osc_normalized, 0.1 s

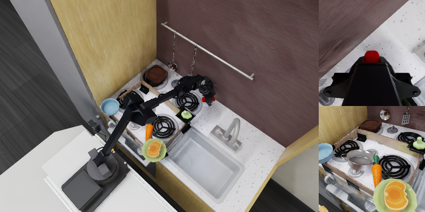R 489 -118 145, 37 -18 -91, -65 -75 -11, 28. Camera -37 -301 946, 38 34 -86, 67 -75 1

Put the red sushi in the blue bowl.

[-0.110, 0.079, 0.048, -0.013, 0.000, 0.120, 0.39]
